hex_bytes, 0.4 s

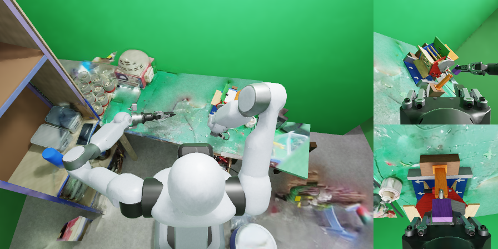R 238 1069 662, 27 72 64, -92 -2 40, 39. L -76 1076 659, 96 14 24, 27 -70 -66, 49. Camera 1247, 1 88 48, 100 -1 0

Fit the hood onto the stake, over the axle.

8357FA84E800803802B7B80080080080080080071B
